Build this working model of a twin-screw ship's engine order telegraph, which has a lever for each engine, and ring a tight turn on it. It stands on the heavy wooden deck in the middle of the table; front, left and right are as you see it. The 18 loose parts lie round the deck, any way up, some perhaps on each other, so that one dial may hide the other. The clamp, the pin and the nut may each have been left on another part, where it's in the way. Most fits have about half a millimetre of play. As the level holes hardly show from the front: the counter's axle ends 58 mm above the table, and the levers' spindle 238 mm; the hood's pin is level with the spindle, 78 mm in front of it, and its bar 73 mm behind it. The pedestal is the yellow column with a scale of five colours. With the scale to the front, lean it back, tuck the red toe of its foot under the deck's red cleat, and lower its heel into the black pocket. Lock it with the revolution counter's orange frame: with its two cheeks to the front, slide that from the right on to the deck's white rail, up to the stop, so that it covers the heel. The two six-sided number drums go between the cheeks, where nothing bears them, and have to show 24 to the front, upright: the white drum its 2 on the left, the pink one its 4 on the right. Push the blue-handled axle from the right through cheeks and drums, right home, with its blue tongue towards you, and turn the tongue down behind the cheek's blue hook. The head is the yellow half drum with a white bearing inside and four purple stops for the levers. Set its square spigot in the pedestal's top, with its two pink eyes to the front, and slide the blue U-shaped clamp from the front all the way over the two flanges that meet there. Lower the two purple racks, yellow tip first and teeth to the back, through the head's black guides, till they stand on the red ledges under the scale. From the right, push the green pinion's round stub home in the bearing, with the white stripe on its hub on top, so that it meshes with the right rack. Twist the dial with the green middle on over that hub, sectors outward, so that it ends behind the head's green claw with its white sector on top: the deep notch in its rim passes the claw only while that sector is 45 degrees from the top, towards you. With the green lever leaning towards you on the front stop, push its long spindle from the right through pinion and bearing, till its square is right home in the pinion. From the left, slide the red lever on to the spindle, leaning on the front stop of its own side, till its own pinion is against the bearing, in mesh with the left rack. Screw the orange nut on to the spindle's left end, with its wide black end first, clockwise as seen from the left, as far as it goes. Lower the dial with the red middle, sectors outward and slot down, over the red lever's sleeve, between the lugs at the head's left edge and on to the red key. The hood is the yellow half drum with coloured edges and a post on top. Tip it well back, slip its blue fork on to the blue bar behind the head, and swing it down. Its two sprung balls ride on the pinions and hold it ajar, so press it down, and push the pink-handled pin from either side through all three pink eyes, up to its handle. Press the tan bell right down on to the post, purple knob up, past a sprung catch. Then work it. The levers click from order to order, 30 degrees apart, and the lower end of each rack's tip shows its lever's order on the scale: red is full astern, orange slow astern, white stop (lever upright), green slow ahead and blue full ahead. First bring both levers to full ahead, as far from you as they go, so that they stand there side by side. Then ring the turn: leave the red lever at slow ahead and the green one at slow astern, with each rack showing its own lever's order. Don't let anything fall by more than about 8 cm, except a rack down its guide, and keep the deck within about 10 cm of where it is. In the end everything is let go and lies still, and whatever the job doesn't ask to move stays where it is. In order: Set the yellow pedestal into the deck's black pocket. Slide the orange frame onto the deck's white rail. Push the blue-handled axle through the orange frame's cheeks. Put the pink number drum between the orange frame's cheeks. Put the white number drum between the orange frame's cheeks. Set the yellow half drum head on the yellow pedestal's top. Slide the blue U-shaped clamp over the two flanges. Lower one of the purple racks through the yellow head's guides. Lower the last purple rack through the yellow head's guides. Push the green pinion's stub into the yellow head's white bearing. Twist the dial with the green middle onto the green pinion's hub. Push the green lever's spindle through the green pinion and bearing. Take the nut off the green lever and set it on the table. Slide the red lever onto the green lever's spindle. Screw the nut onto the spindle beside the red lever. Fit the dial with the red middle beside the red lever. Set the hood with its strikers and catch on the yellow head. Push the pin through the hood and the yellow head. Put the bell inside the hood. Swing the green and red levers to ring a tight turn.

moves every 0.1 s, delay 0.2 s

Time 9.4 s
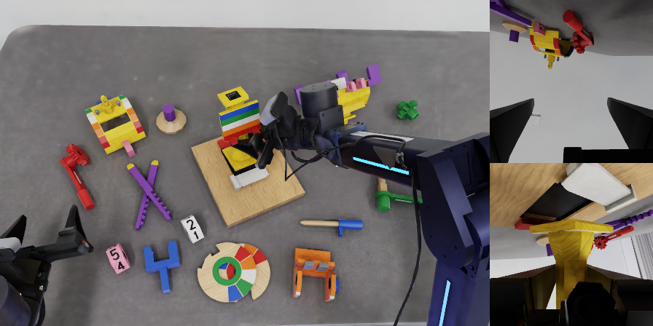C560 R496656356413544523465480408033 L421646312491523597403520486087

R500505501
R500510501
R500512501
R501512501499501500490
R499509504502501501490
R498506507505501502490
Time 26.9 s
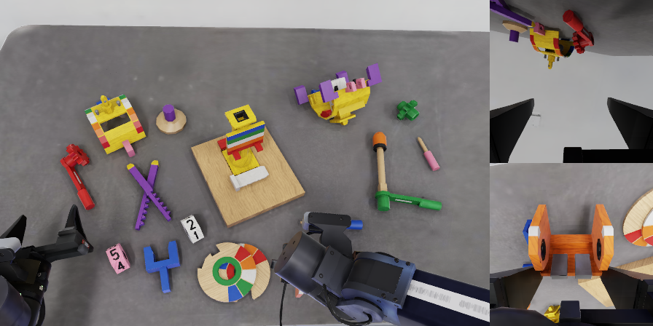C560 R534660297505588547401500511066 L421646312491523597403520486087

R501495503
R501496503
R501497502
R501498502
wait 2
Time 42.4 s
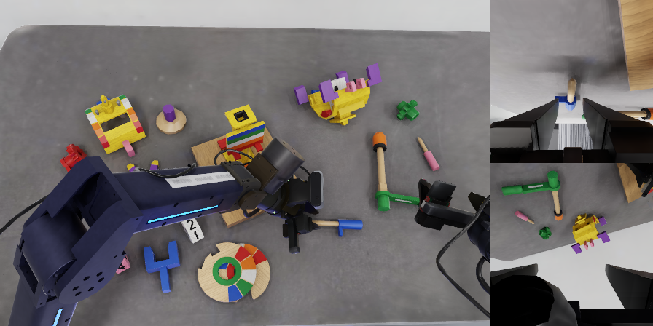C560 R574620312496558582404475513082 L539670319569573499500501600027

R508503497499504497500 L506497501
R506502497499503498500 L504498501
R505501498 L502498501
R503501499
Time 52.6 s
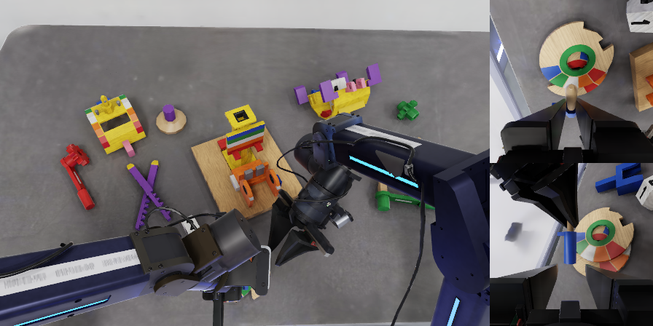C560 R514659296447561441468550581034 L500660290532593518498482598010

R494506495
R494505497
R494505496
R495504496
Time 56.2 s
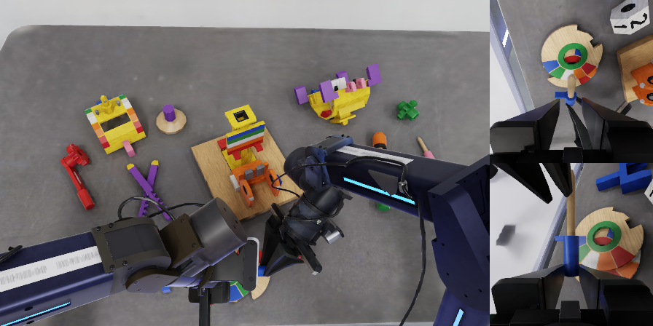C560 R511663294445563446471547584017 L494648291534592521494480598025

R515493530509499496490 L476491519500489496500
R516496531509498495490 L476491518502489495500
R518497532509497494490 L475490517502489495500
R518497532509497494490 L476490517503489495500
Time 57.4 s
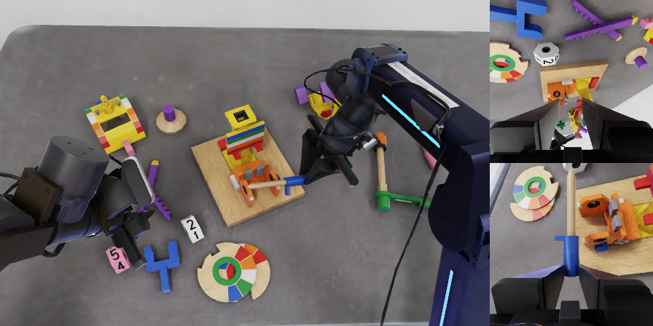C560 R530655334460587470470518594017 L464634311534581548446475580025

R524508528507493491490 L474492508505489496500
R525512526506493491490 L471491507506488497500
R525516525505493490490 L467490506506486497500
R520514518503494492490 L474491505505489497500
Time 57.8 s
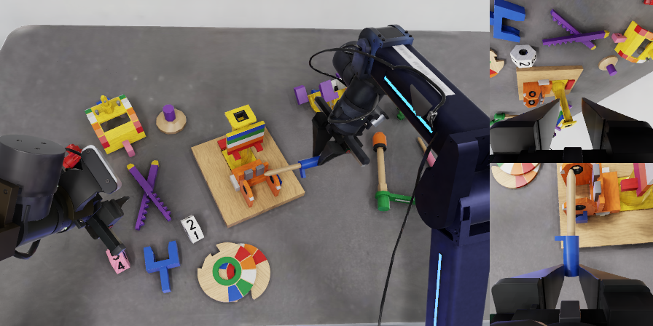C560 R538657345470592476464513592017 L453631315529577558433473569025

R509513510501496494490 L474492502506489497500
R501513504500497495490 L469490500507487497500
R499511502501498496490 L476491501506490498500
R500507503501498498490 L478492499505491498500
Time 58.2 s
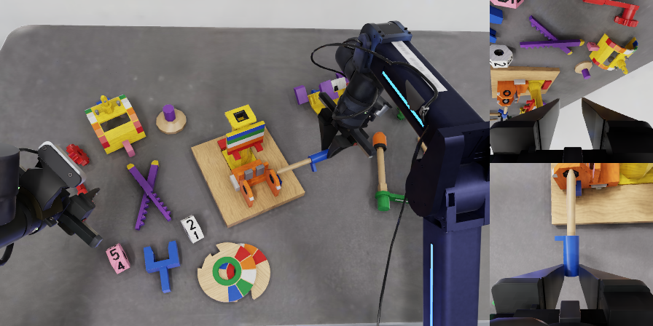C560 R544661350479595477460513591017 L441628316520572567422471555025

R502504503 L477493497506490498500
R502503503 L477492496506490499500
R502503502 L487495498504494499500
R502503502 L489496498503495499500
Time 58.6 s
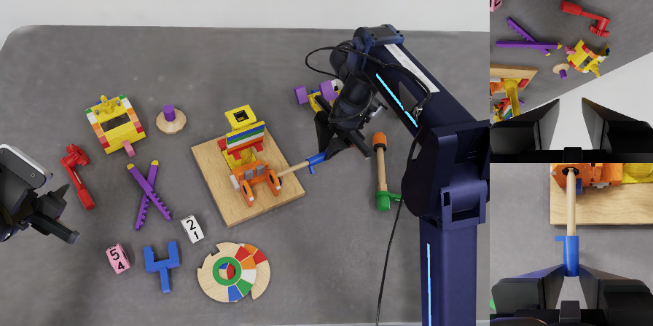C560 R543663350480595476458514590017 L433625316513567573415469543025

R502503502 L489496497504495500500
R502502502 L489495497504495500500
L491496498503496500500
L492497498503496500500
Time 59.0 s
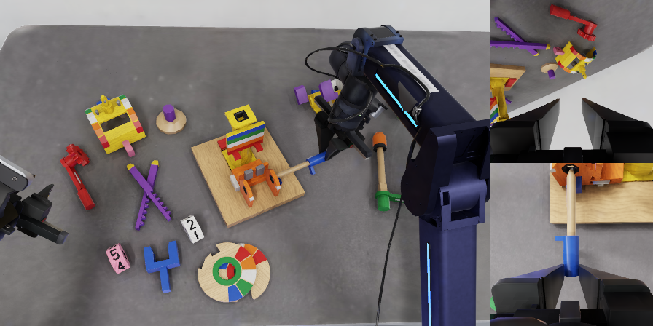C560 R543663350481595476458514590017 L427624314506563577411468534025

L493497498503497500500
L492496498503496500500
L493496499503497500500
L495497499502498500500
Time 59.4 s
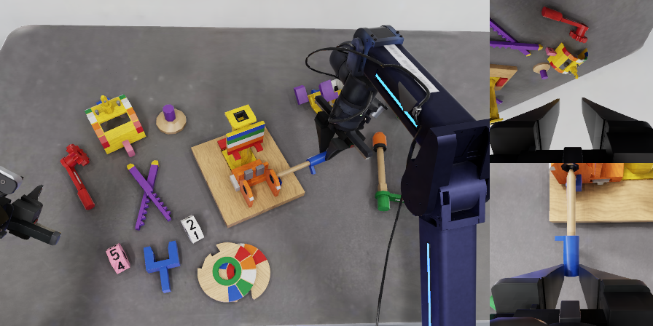C560 R543663351481595477458514590017 L424623313502562579410467528025

L498499500
hold
hold
hold
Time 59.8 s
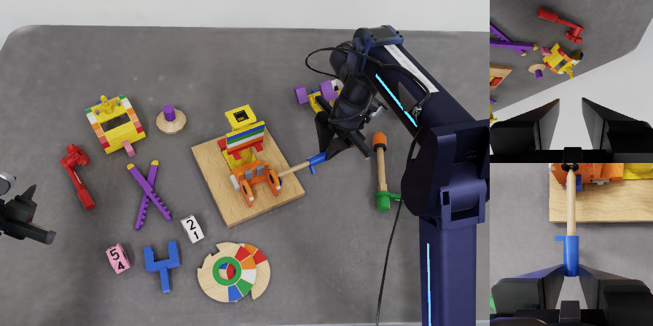C560 R543663351481595477458514590017 L422622313500561580409467526025

R498500498
R497500496
R495499495
R493497496
R494496498
R497497498
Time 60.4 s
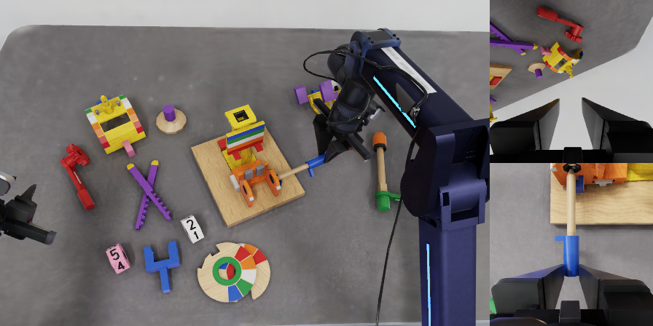C560 R543664350482595476458514589017 L422622313500560580409467525025

R498498498
R498497499
R498497499
R498497498
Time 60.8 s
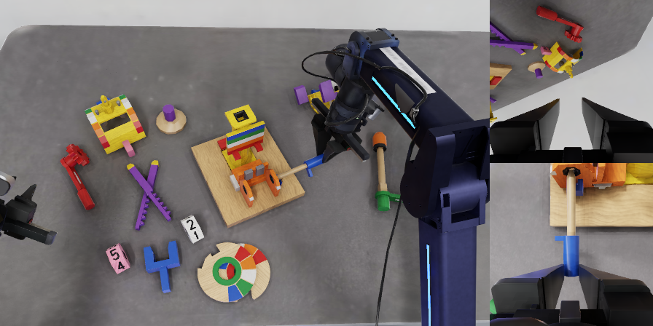C560 R542664349482595476458514590017 L422622313500560580409467525025

R498498499
R499499499
hold
hold
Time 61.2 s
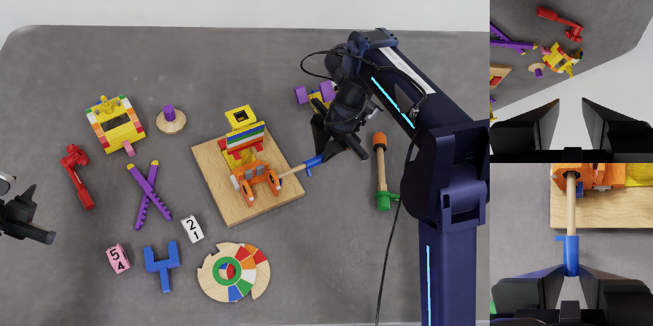C560 R541664349482595477458514590017 L422622313500560580409467525025

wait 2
L508513501494502500538
L516526501488503500538
L513526500488502500524
L512527497487501502506
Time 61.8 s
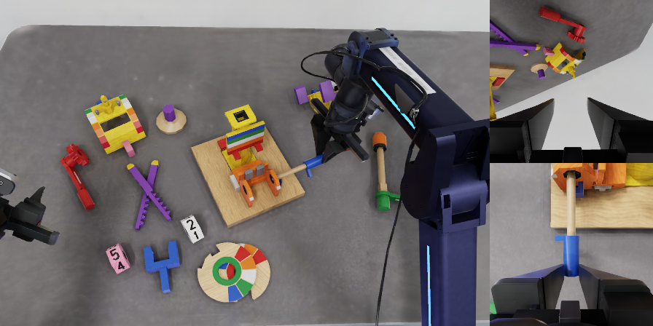C560 R542664349482595476458514590017 L425624313503563578410468529047

L516530496486503503500
L513527496488502503500
L512526493488502505500
L515528491487503508500
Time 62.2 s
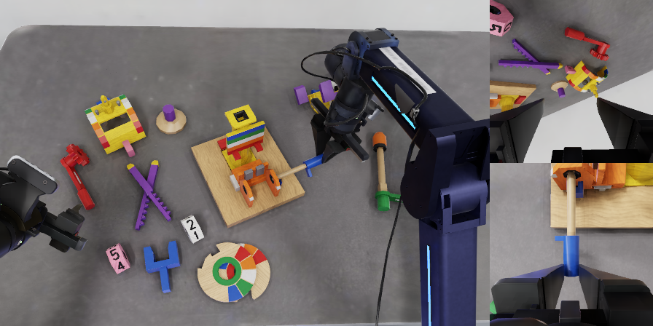C560 R542664349482595477458514590017 L431635313505575566412472539061

L511523491489503507500
L510523489490503509500
L513526487489504511500
L513530483488506514500
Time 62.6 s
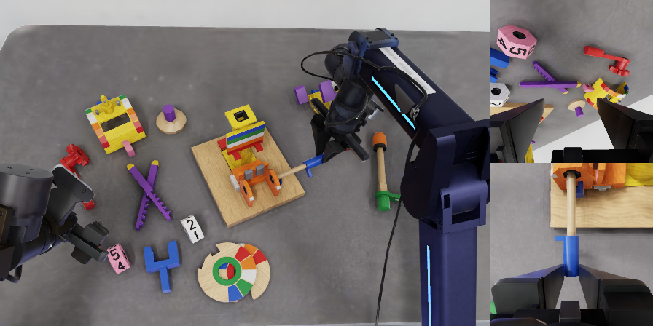C560 R542664349482595477458514590017 L437644310503584555417471548061

L511528482489506515500
L509524482492507516500
L506520484494506516500
L501512489497504512500
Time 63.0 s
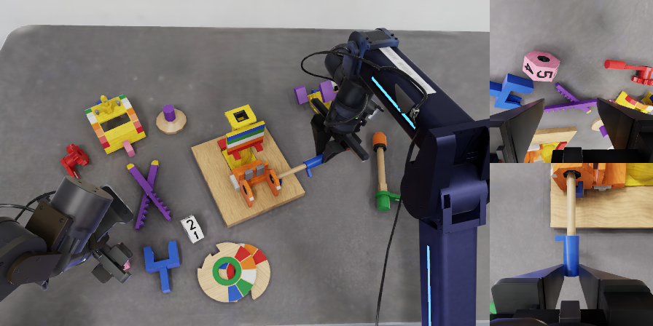C560 R542664349482595477458514590017 L443654304494590543428466561061

L500509491498504511500
L500509490499505511500
L500509490499505512500
L498506493499503509500
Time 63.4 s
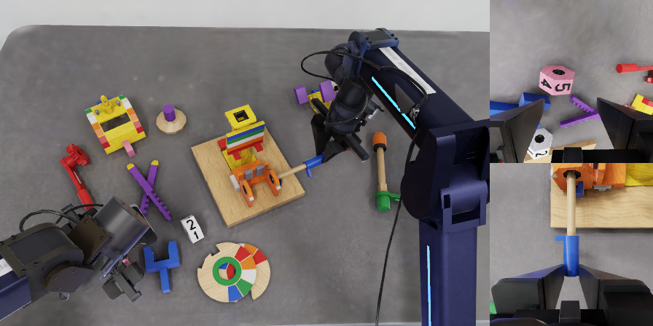C560 R542664349482595477458514590017 L446659300485590540439460568061

L498504495500502508500
L498503495501503508500
L498504494501504509500
L497504494501504509500
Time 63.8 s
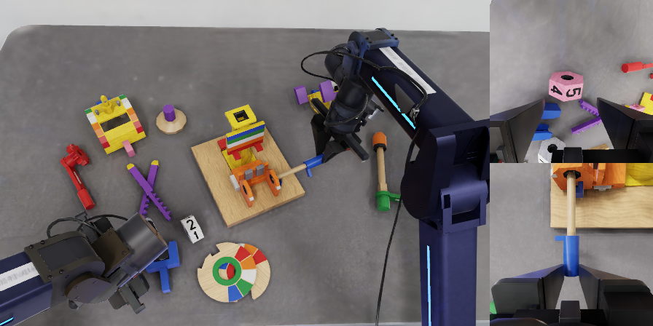C560 R542664349482595477458514590017 L447662297479589540447455572061

L497503494501504509500
L496501496501502507500
L496500499501500505500
L495499500500499503500
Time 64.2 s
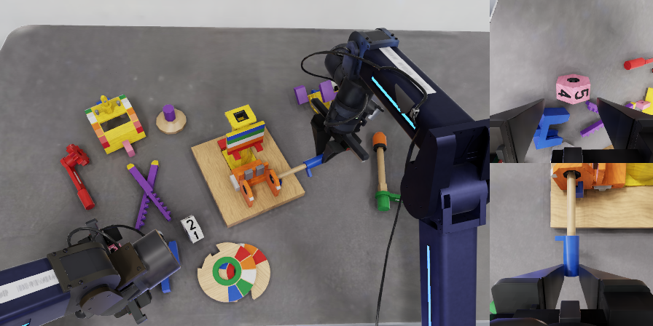C560 R542664349482595477458514590017 L448663295475587542455451574061

L496499500
L496498500
L496499500
L497498500
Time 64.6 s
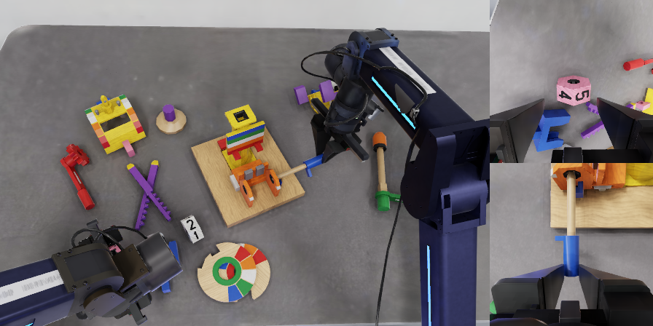C560 R542664349482595477458514590018 L448664295473587542455450574061

L499499501
hold
hold
hold
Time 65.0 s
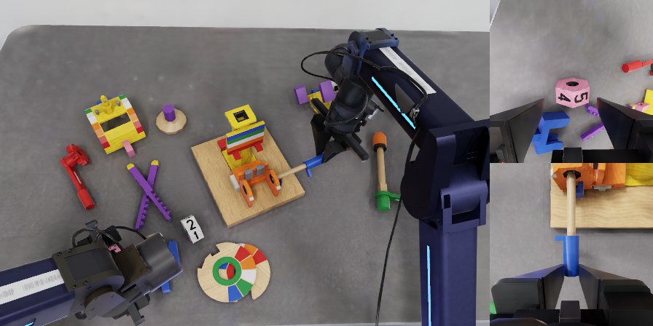C560 R542664349482595477458514590018 L447663295471586542456450574061

hold
L498507504
L495514507
L495517508
L497515507
L498512506
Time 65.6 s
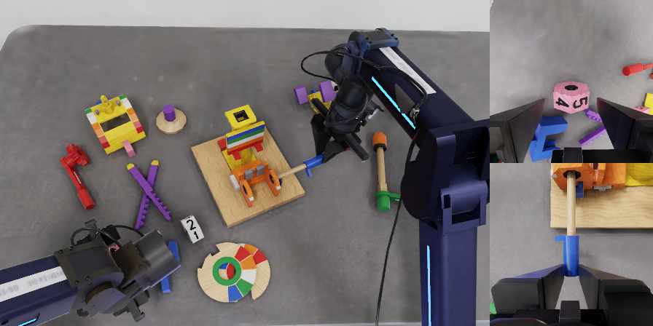C560 R542664349482595477458514590018 L445666297471586541455449573061

L498511505
L500507502
L501504500
L501503499500501500460
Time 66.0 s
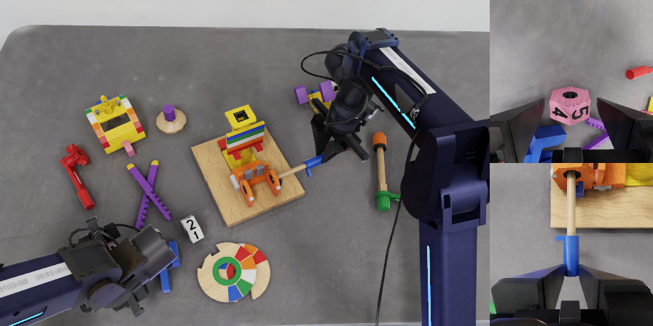C560 R542664349482595477458514590018 L444670299471586542455449573061

L500502499500501500460
L500502499499501500460
L500502499499501500460
L500502499499501500460
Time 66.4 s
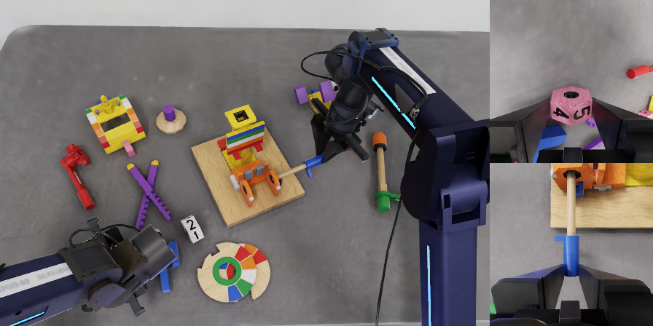C560 R542664349482595477458514590018 L444670299471586542455449573046

L500502499499501500460
L500494499
L500487499
L500476499
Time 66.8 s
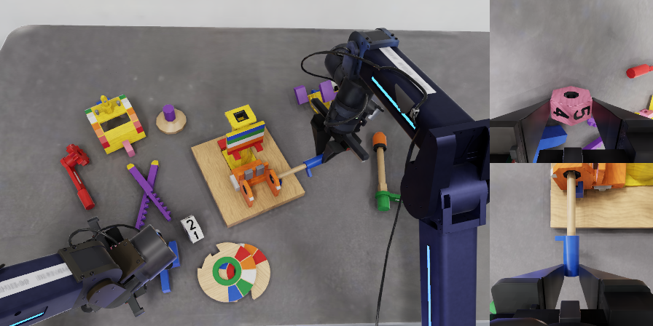C560 R542664349482595477458514590018 L444670299471586542456449574046

L500468499
L499478498
L498491498
L499498499
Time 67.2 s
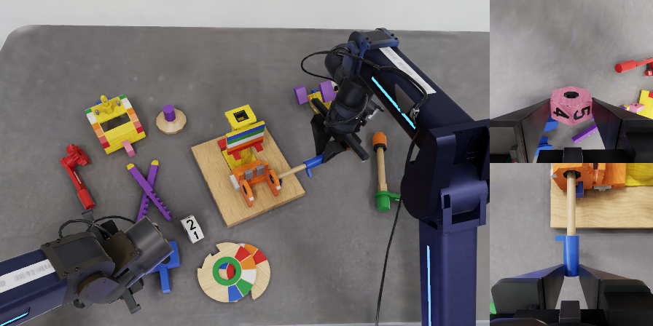C560 R542664349482595477458514590018 L445662299472586542456449574046

hold
L500498500
L500498500
hold
hold
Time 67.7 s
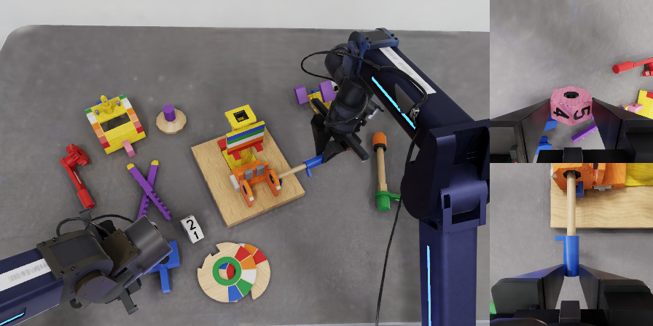C560 R542664349482595477458514590018 L444661299471586542457450575046

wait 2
L511482494501503498490
L522465488501506497490
L529458492502506499490
L530462498503504503490
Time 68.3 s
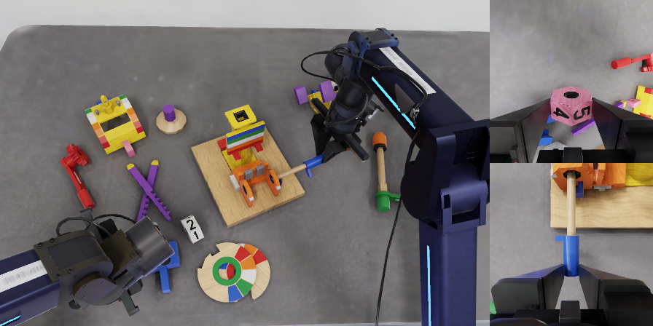C560 R542664349482595477458514590018 L447657298474586543458450575046

L534468506505503505490
L537471511507502506490
L536480514508500505490
L532487515508499505490
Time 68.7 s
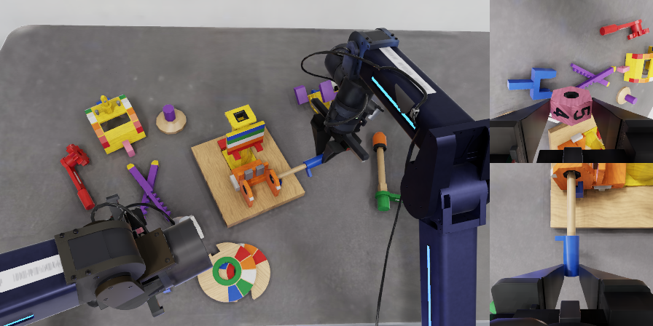C560 R542664349482595477458514590018 L462642298477584549464446576046

L527491514507499505490
L528495515507500505490
L530499517508500505490
L530501517508499505490
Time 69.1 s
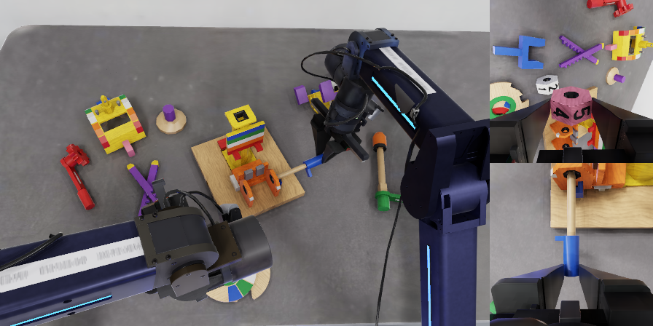C560 R542664349482595477458514590018 L476638303473578556467438571046

L529504518508499504490
L529507519508499505490
L528509518508499505490
L528511518508499504490
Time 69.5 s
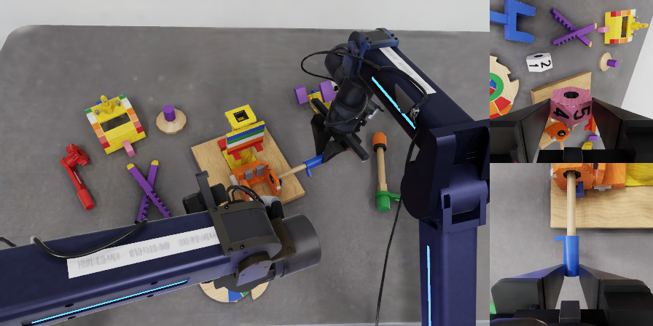C560 R542664349482595477458514590018 L488639309469572562470430565046

L527514518508499504490
L526514518508499504490
L526517517508500504490
L525518516508500504490
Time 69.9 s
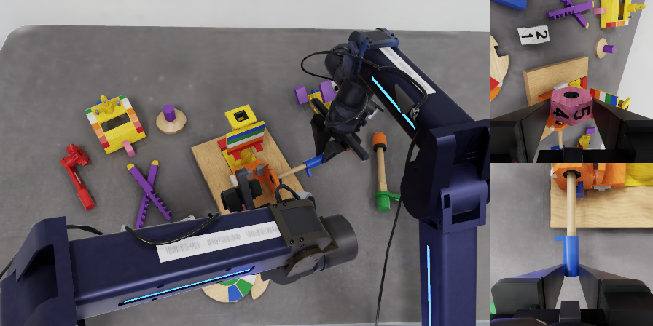C560 R542664349482595477458514590018 L499644316466565568472424559046

L523518514508500504490
L515512509506500503490
L512510506505500503490
L511509506505500503490
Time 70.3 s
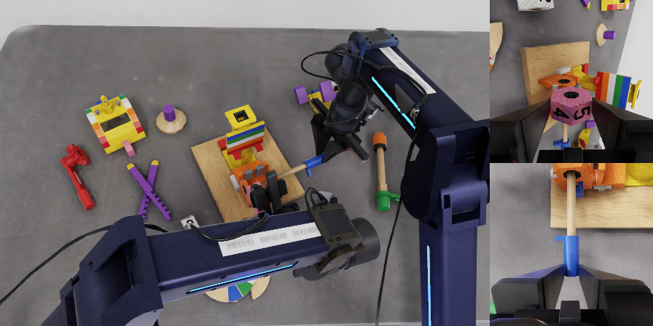C560 R542664349482595477458514590018 L509651321463558573475419552046

L511511505505501503490
L508510504504501503490
L507507504504500502490
L506506504503500502490
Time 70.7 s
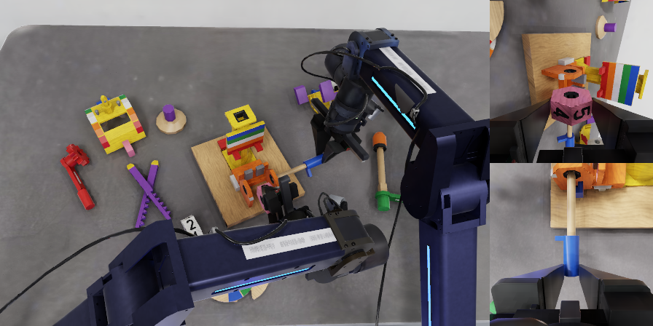C560 R542664349482595477458514590018 L513654322463555575476416549046

L505506503503500502490
L505507503503501503490
L504507503503501503490
L503506502503501502490
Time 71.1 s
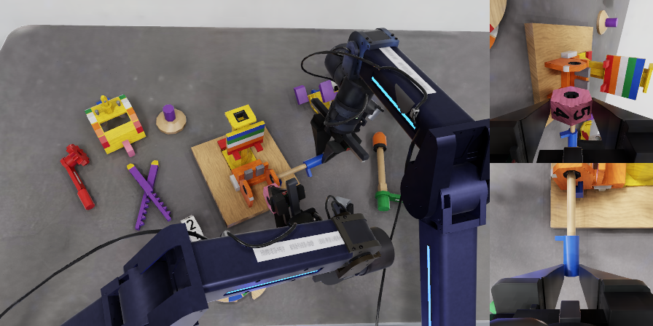C560 R542664349482595477458514590018 L516656323463553576476415547046

L502503502
L501502502
L500502502
L499502502
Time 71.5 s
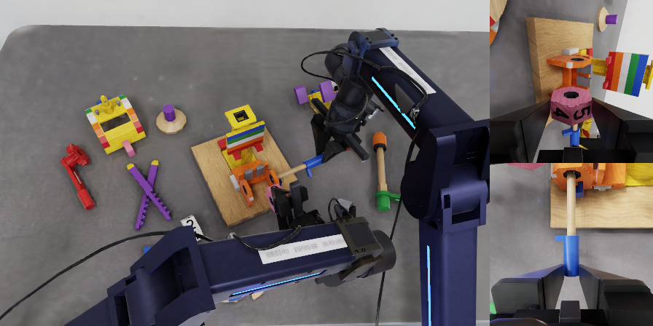C560 R542664349482595477458514590018 L517657324463551578477414546046

L499502501
L499502501
L499503501
L499502501
hold
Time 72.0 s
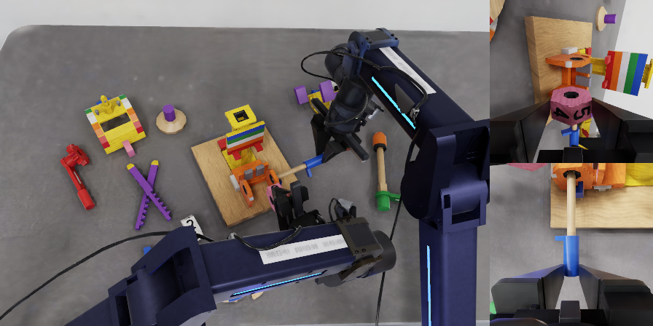C560 R542664349482595477458514590018 L517657324463550578478413545046

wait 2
L499502501500498501490
L498502502500497502490
L495503507500497502490
L493503512
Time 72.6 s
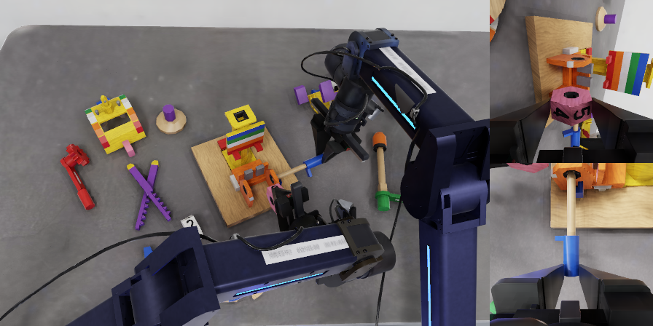C560 R542664349482595477458514590018 L517658324463549578478413544046

L493504516
L493504516
L497500510
L498498509
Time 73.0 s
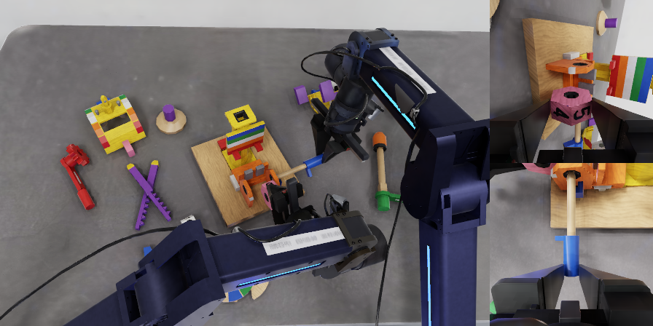C560 R542664349482595477458514590018 L515661328459549577479413544046

L498500509
L497500510
L497498507
L499497506
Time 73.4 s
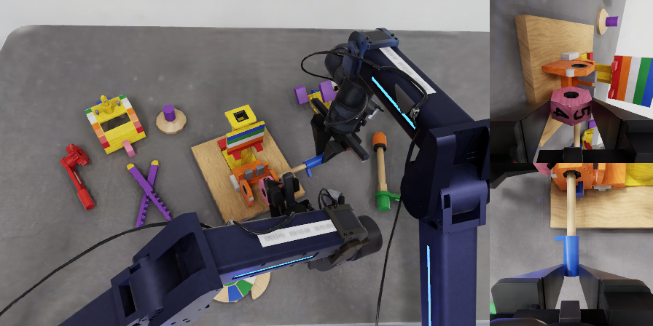C560 R542664349482595477458514590018 L514662331459549577479413544046

L499497507
L499498509
L498498510
L499498507
